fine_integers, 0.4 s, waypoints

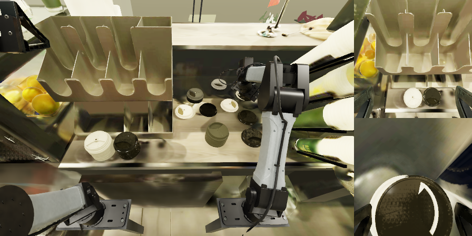R 556 -409 33, 43 -51 -75, -77 -64 -1, 98. L 207 289 439, 79 1 -61, 1 -100 0, 98. Camera -74 -3 548, 66 -2 -75, -1 -100 1
55592,-40856,3331,24333,-11492,9286,9769,20653,28891,43889,-28137,-104,-13921,9820

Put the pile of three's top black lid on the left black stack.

55350,-41073,3019,24281,-11536,9258,9792,20626,28891,43860,-28145,-110,-13892,9820
